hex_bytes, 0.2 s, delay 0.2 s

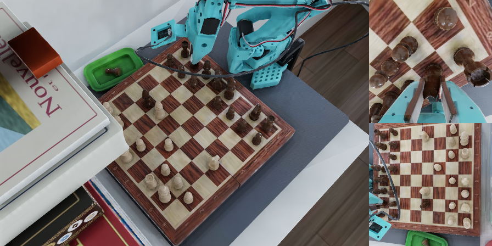R 15 511 396, -17 99 -3, -5 2 100, 10. Camera 573, 0 90 44, 100 0 0

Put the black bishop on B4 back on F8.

82080D71F7FE80B803C59
